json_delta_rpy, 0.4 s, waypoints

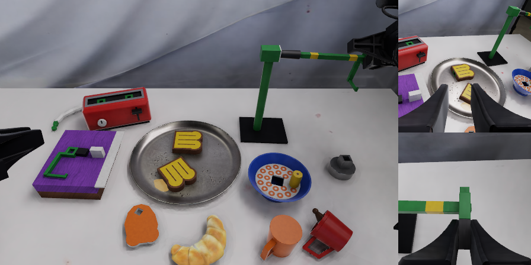R 511 -358 224, 65 -2 -76, -6 -100 -3, 9. L 282 233 244, 78 -53 -32, -48 -85 23, 20. Camera 17 -5 497, 73 0 -68, -1 -100 -1

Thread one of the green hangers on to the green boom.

{"right": {"position": {"x": 0.8, "y": 6.8, "z": 0.0}, "rotation": {"roll": 0.2, "pitch": 0.1, "yaw": -0.1}, "grip": 0.00}, "left": {"position": {"x": 0.9, "y": 0.4, "z": -2.1}, "rotation": {"roll": -0.2, "pitch": 0.5, "yaw": 0.0}, "grip": 0.21}}
